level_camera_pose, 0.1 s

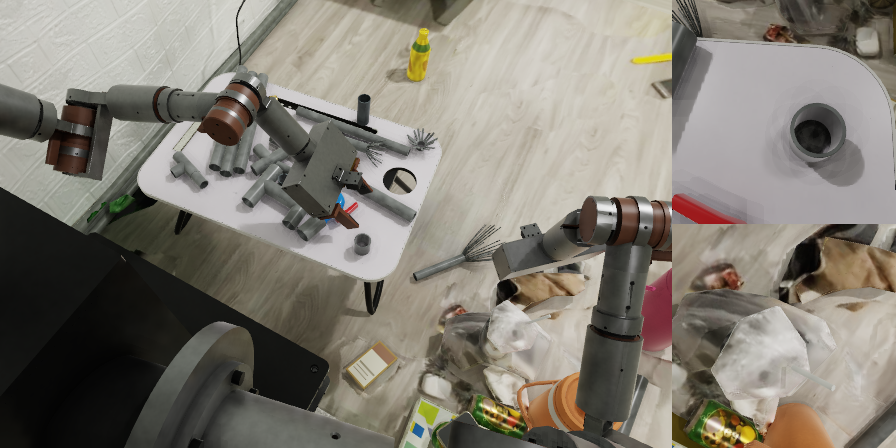R 333 736 356, 12 96 27, 97 -18 18, 72. L 38 727 470, 60 76 -23, -34 -2 -94, 72. Camera 1080, 0 86 51, 100 0 0
R583684339512596527597482518072 L510682367560576477466498406072

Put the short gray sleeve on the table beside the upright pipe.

R584684339512596527597482518072 L509687362558577475461499408072
